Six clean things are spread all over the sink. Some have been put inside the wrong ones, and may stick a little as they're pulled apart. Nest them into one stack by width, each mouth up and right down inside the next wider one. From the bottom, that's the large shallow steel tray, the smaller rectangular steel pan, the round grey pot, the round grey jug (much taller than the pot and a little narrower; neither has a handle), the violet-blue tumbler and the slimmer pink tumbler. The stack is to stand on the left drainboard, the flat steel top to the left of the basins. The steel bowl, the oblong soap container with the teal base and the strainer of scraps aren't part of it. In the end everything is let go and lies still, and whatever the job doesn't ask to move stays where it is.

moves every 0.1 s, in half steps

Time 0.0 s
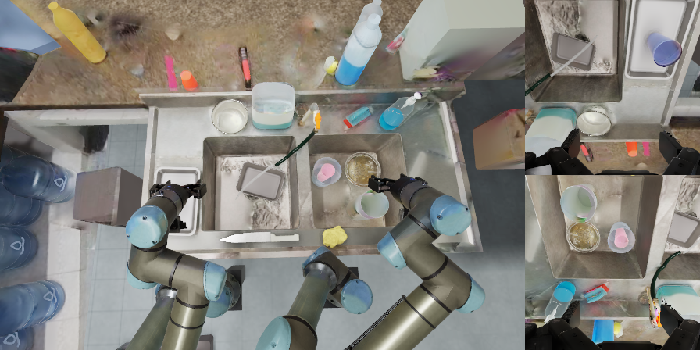C577 R602717301499588548400500498088 L445714297499586550400500499087

R500518507 L484490502
R498536513497500501500 L467482502
R500568526494500501489 L438464507
R499588535492500502489 L421454510
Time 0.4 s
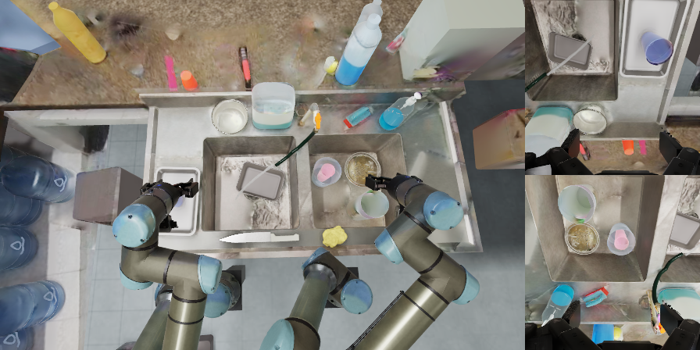C577 R601725305499589546400500498082 L438710297499587550400500499087

R499620545489500502479 L396436516
R498636551486500500489 L384430517
R496650553483498501479 L370424515
R496652553480498501489 L370426512
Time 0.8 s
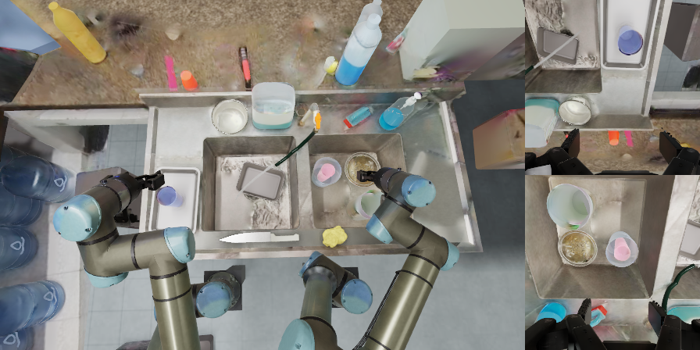C577 R601750314498592538400499497061 L416697300499586550400500499087

R498652551479498503478 L366426507
R496652550479500503488 L365428505
R496652550479500503478 L364430496
R494654549479500503489 L363432489
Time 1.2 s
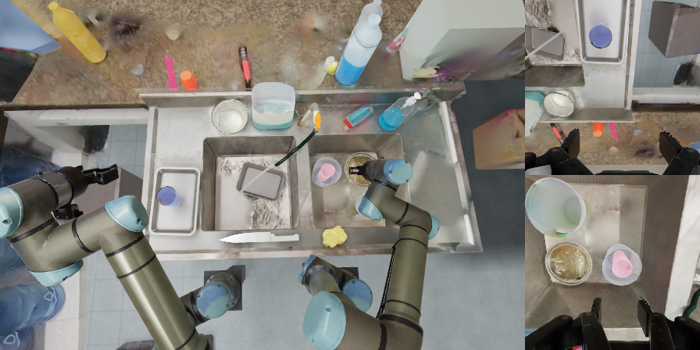C577 R601778323496597525400497497039 L392684300499587550400500499087

R496654550477500502486 L365438480
R495652547477500502500 L367442477
R498650551480498501500 L386452477
R496650550482498502500 L401458480
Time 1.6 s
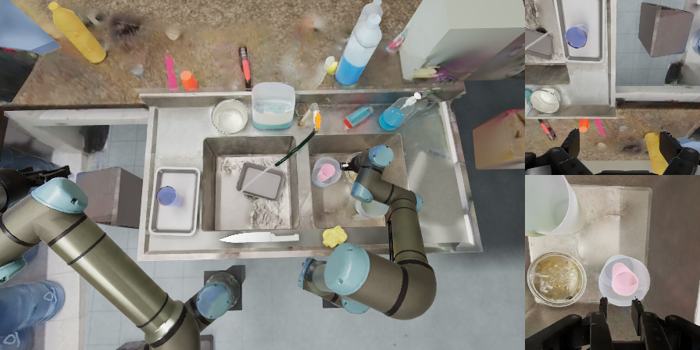C577 R600806332495599512400495497029 L369674296499586550400500499087

R498650551482498502500 L431470485
R496648550484500502500 L447476489
R497628544487500501500 L476490496
R496610536490500501500 L489496498
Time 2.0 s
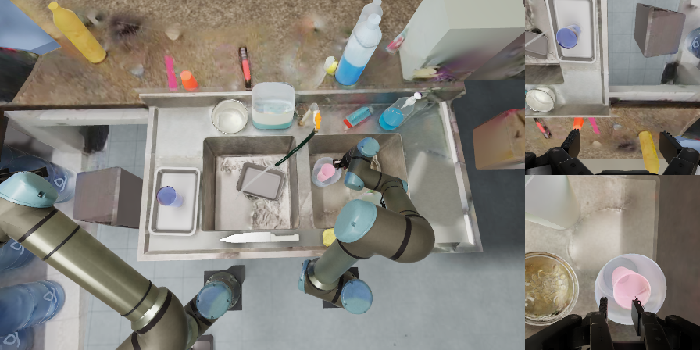C577 R600832340493600502400493498029 L360670295499587550400500499087

R499576523494500501500
R497556515
R498526506
R499512504
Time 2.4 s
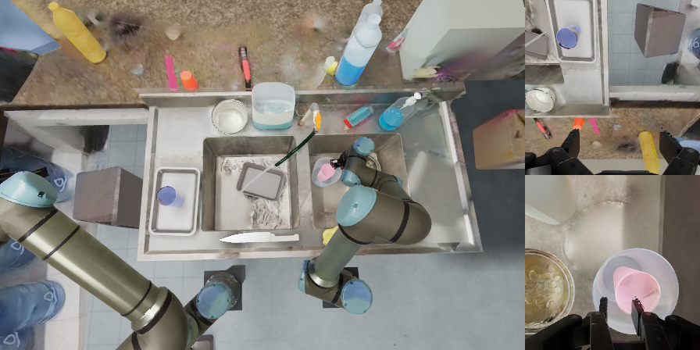C577 R599841343493600500400493498029 L360670295499587550400500499087

hold
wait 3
R497518501
R497536501
R497554501
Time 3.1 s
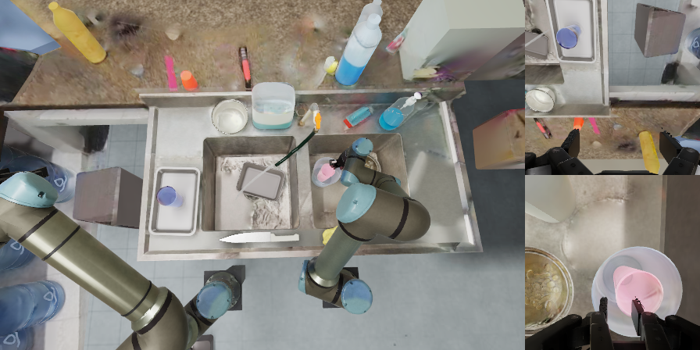C577 R599845343493600501400493498029 L360670295499587550400500499087

R496558499
R496554499
R496548499
R497540501
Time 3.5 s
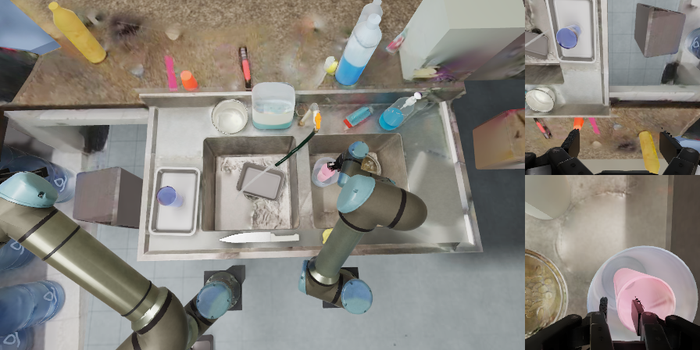C577 R598854343493600500400493498029 L360670295499587550400500499087

R497538501
R497524501498500499470
R498512499498500499470
R500500500498500499471
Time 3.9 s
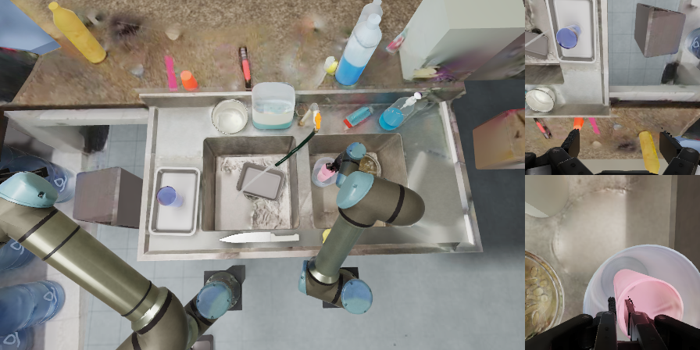C577 R598858343493600500400493498009 L360670295499587550400500499087

R501500498500500500488
R501500498500500500495
R501500498500500500495
R500500500500500500495
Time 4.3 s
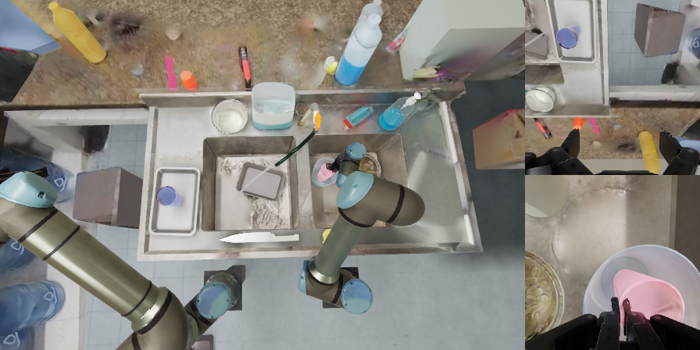C577 R598858343493600500400493498005 L360670295499587550400500499087

hold
R500484500
R500468500
R502438501
R502422501
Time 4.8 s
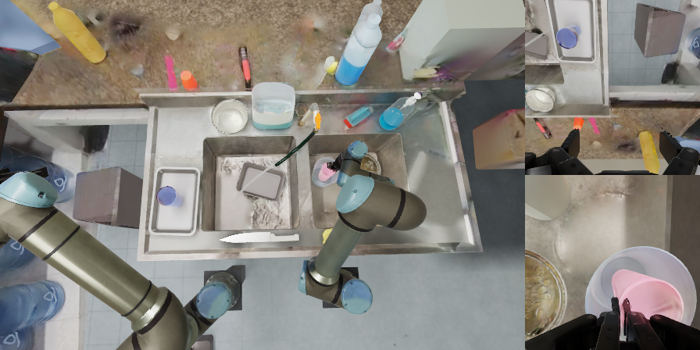C577 R598852343493600500400493498005 L360670295499586550400500499087

R502408501
R500408500
R502406501
R501406503
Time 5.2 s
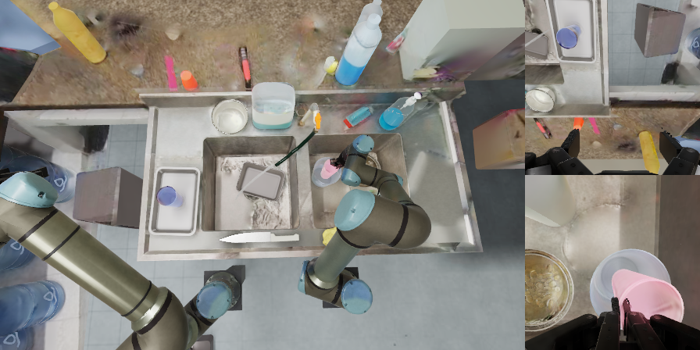C577 R598835343493600499400493498005 L360670295499586550400500499087

R502406504
R501406503
R501404503
R501400503
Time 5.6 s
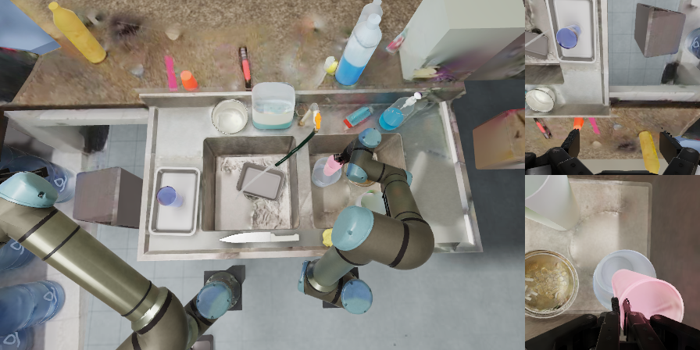C577 R598818343493600499400493498005 L360670295499586550400500499087

R493384500
R485368497
R465356491
R453356488
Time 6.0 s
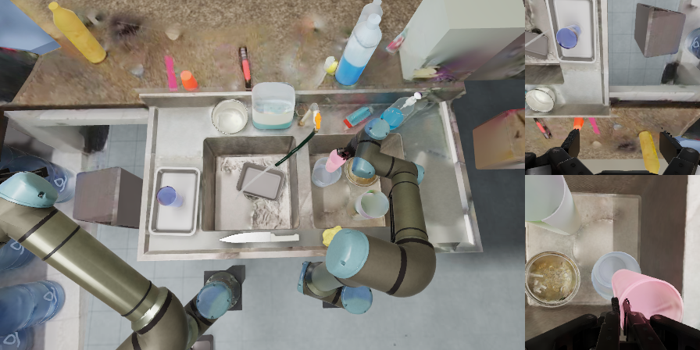C577 R594794341493600499400493498005 L360670295499586550400500499087

R428366479
R415374473
R395392467
R386402466
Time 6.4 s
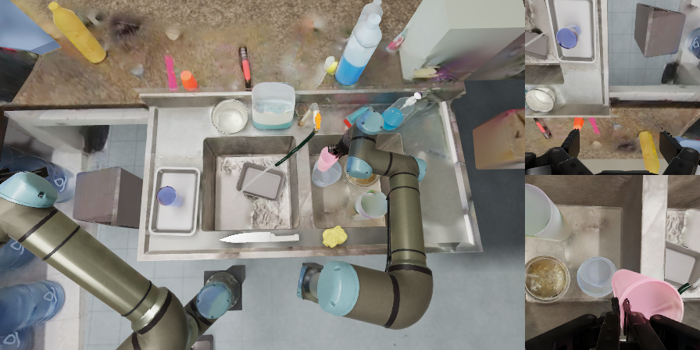C577 R578773336493600499400493498005 L360670295499586550400500499087

R373418464
R368426464
R363438465
R360444465
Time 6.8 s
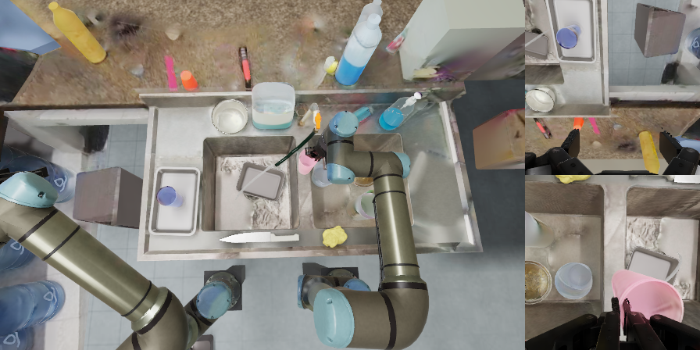C577 R554760329494600499400494498005 L360670295499586550400500499087

R356450465
R356454465
R354460464
R353466465
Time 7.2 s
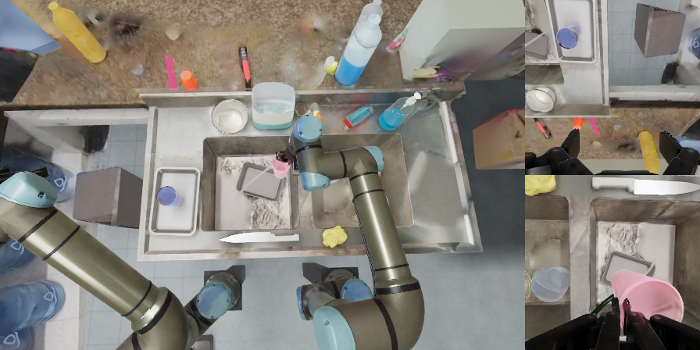C577 R527752323493600500400493498005 L360670295499586550400500499087

R352470467
R353470468
R353474468
R352474467
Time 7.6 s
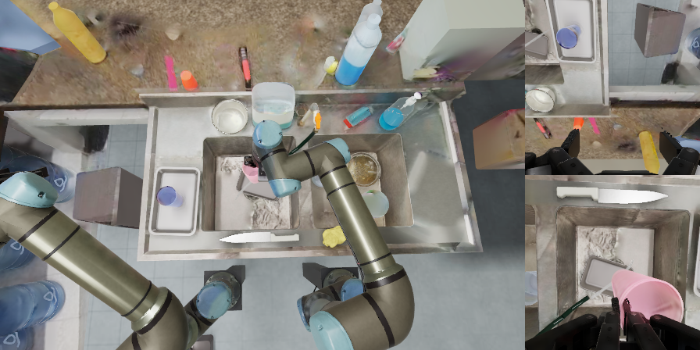C577 R500747317493600500400493498005 L360670295499586550400500499087

R351478469
R351478469
R351482469
R349482468
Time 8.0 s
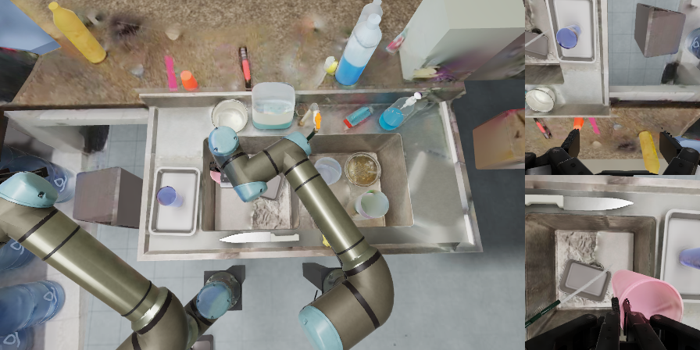C577 R473743311494600500400494498005 L360670295499586550400500499087

R351486469
R351486469
R349490468
R348492465
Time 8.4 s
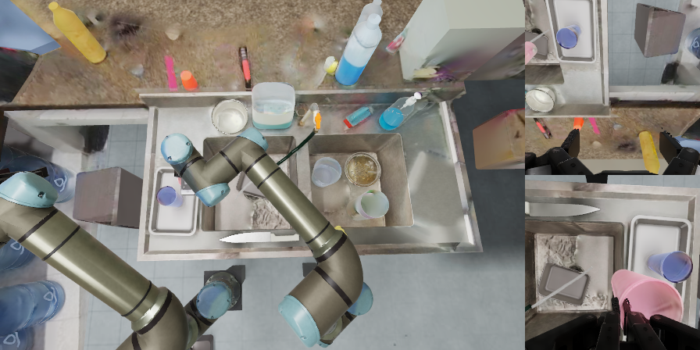C577 R445740305494600500400494498005 L360670295499586550400500499087

R356500465
R362502466
R386508470
R404512475
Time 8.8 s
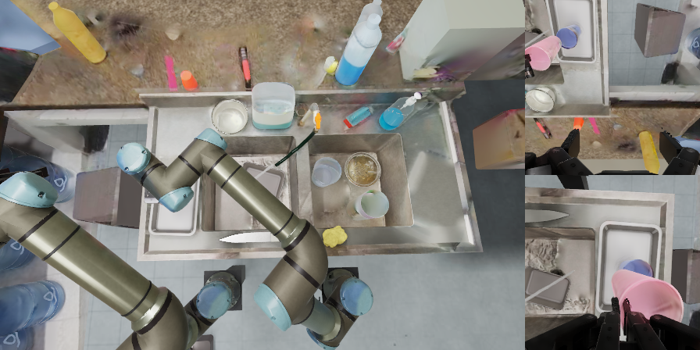C577 R421741300494600500400494498005 L360670295499586550400500499087

R440516482
R457516489
R483510493
R491506496
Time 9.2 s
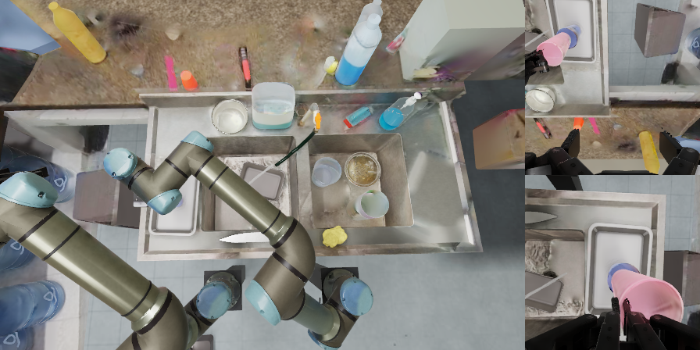C577 R414743298494600500400494498005 L360670295499586550400500499087

R498502499
hold
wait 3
R499520502499500502495
R497542505497500505495
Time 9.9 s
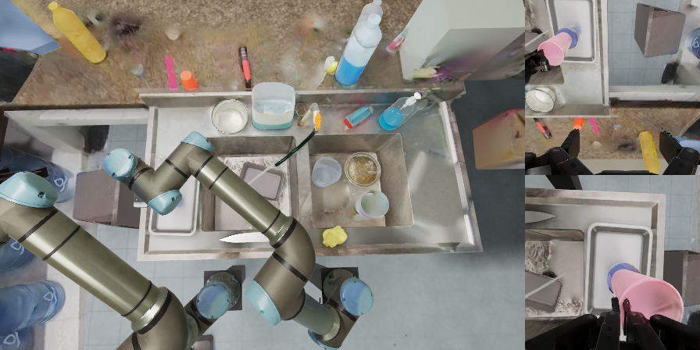C577 R414746298493600499400493498005 L360670295499586550400500499087

R498578503
R501592503
R503596499
R502584501
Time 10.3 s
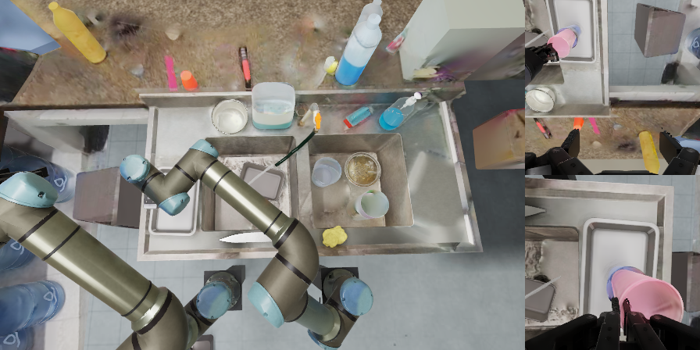C577 R414763298492600498400492498005 L360670295499586550400500499087

R502560501
R502542501
R502530501
R502524501
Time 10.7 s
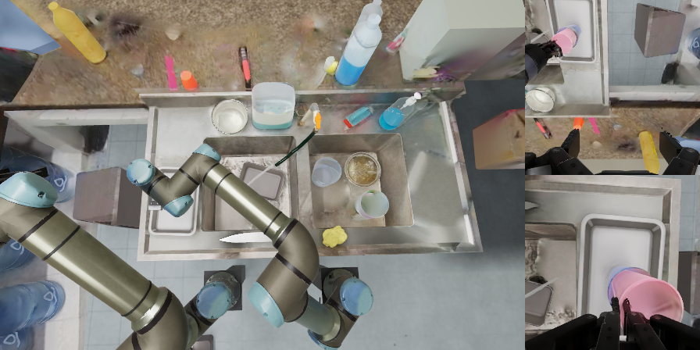C577 R414770298491600498400491498005 L360670295499586550400500499087

R502526501
R502526501
R502518501
R502510501
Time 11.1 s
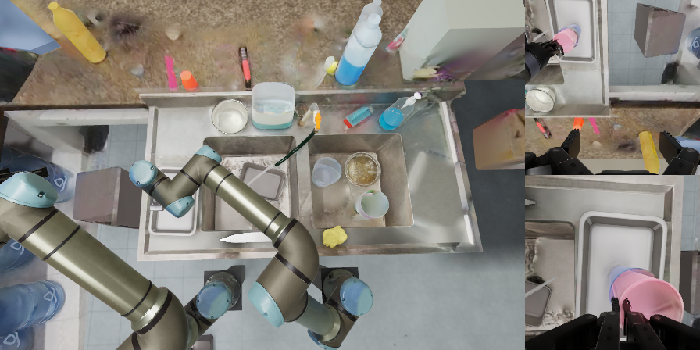C577 R414773298491600499400491498005 L360670295499586550400500499087

R503508499
R503508499
R503508499
R503508499
R503506499
R503506499
R503506499
R503506499
R503506499
R503506499
R503506499
R503488499
R503470499
R502454501
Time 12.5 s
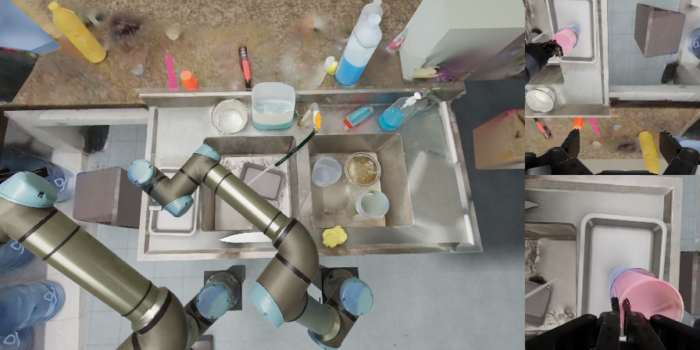C577 R414770298492600498400492498005 L360670295499587550400500499087

R502450501
R502466501
R502484501
R500496500
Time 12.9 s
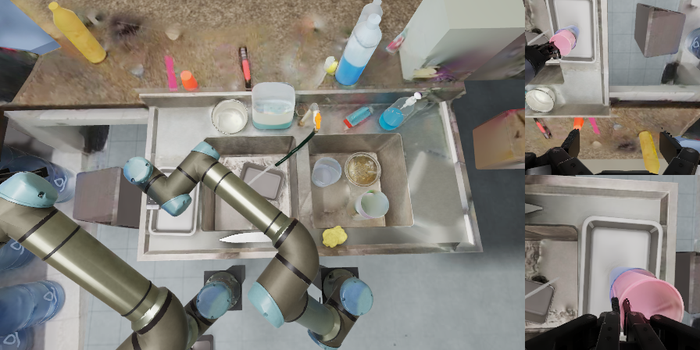C577 R414766298492600498400492498005 L360670295499587550400500499087

R500496500
R502496501
hold
hold
hold
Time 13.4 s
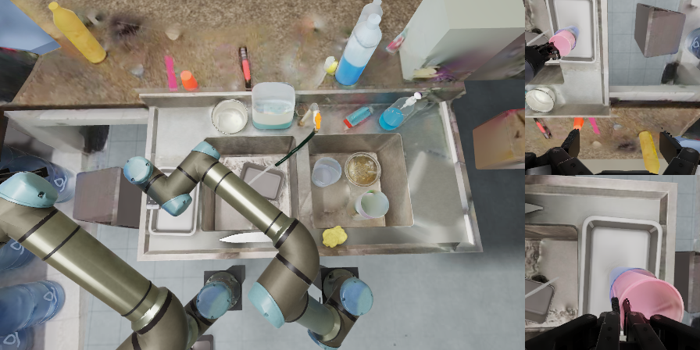C577 R414765298492600498400491498005 L360670295499587550400500499087

hold
R513492499 L507512504
R526484500 L514524507
R559476501 L531548518498502499495
R582478499499500497495 L541564522497502498495
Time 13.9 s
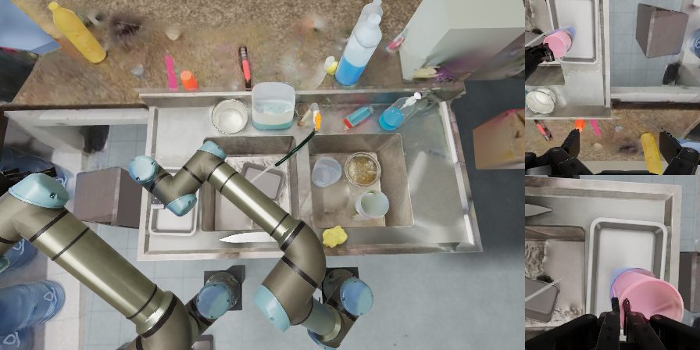C577 R421762298492600498400492498005 L363676296500587550400500499085

R618478499 L558592531495504497490
R637478499 L568606535494504498495
R655480501 L581620541492506497490
R656482500501500498495 L583622541492506497494
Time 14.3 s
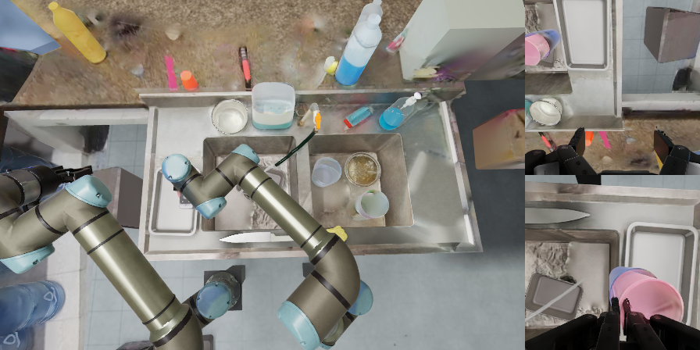C577 R446759298493600498400493498005 L376696303503589546400502502075

R656486500 L586622540492506497489
R659488499501500496495 L587620538492506497494
R659492499 L590620538491506496489
R660494500 L590622538489508495495
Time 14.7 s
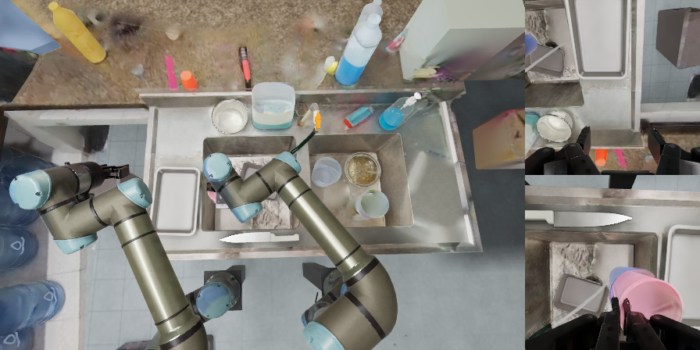C577 R476757297495600498400495498005 L392718310507591540400505506064

R660496500501500498495 L591622536489508495490
R659498499501500496495 L591620536489508495494
R659500499 L592620534489508495489
R660502497 L592620534488508497494
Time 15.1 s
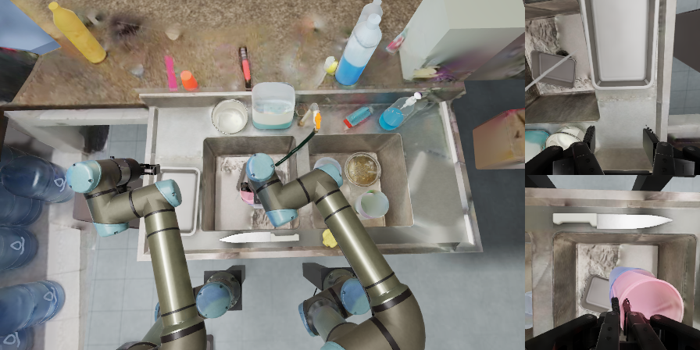C577 R505756297497600498400497498005 L409740316511594533401508510053

R660504497499500497495 L592622532488508497489
R660506497 L592624532486508496495
R659508499501500496495 L590624531486508496490
R661510499 L592626532486508496495
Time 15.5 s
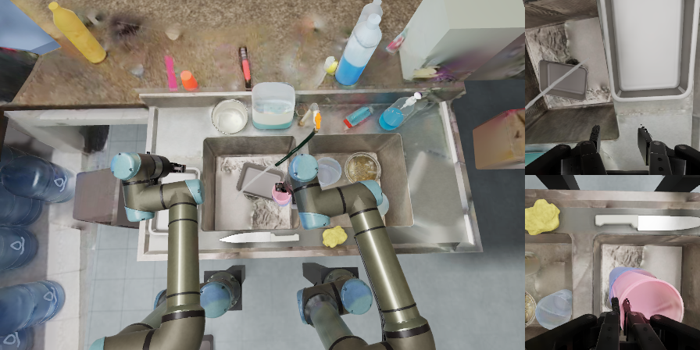C577 R535758297498600498400498498005 L426763322515596524402512515042

R660512497501500496495 L591624529488508497489
R660514497 L588626529488508497494
R660516497501500496495 L587628528486508496494
R660518497 L584630529486508496500
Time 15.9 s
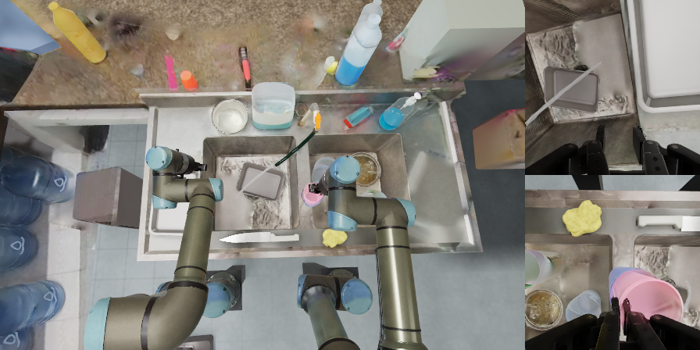C577 R564760296500600499400500498005 L442786328518597516403515518034

R659520499501500496495 L582632528486508496500
R659522499 L581632527488508497500
R657524498498500496495 L576636526488508497500
R658524496 L573636527489508498500
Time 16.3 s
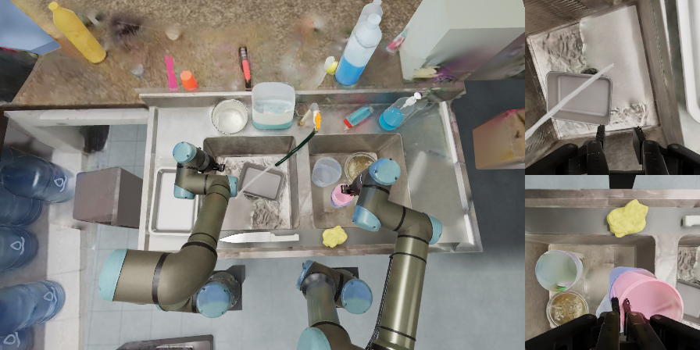C577 R593764296502600499400502498005 L456810333521598507404519522034

R657528498499500497495 L565640528489508498500
R659532499 L561640531489508498500
R651534499499500497495 L552644530489506498500
R645536497 L545646530489506498500
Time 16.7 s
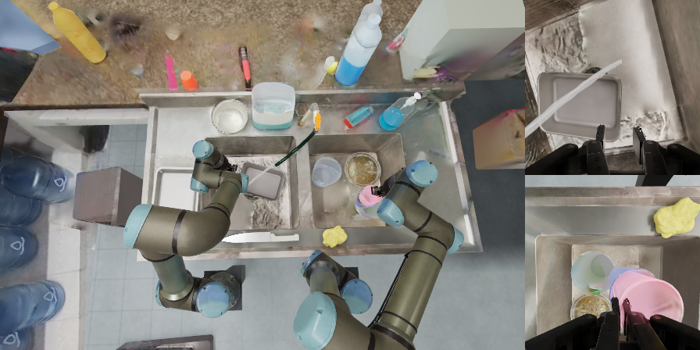C577 R622770296504600499400504498005 L466836338522597499406522525034

R621534498 L530644527491504499500
R602530498 L520640525493506500500
R565524500 L511616517496504499500
R543522500 L507596512496504499500
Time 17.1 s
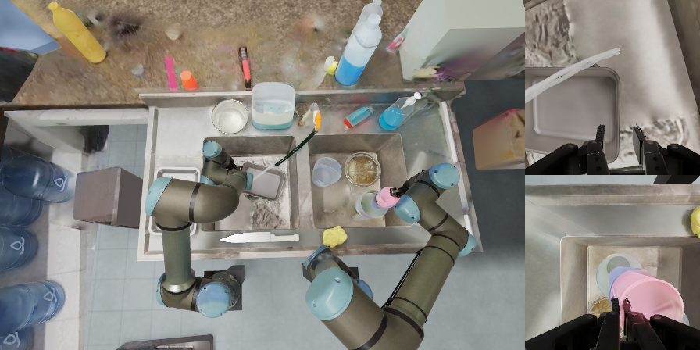C577 R639775295504600498400504498005 L470860342522597494406523526034

R518514502 L504564505
R507508500 L503546502
L503520499
L503510499
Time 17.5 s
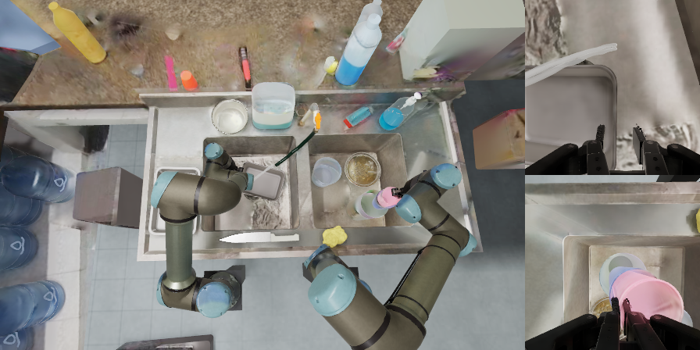C577 R640776296504600498400504498005 L470868342523597493406523527034

hold
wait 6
R500524500 L507514500
R498546499 L512530500
R498582499 L517544499
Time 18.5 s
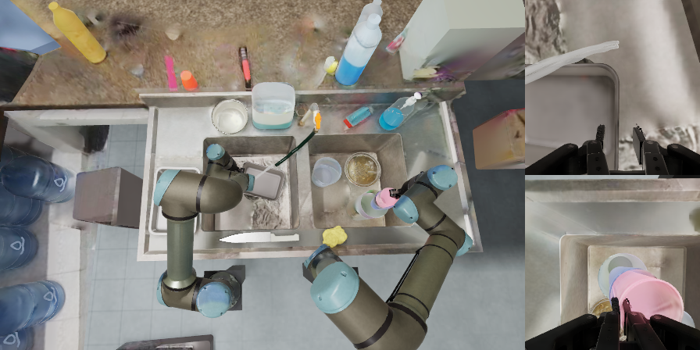C577 R640782295504600498400504498005 L472871342523597493407524527034

R500600500 L517548499
R500618500 L516546498
R500618500 L513540499
R500618500 L508536498
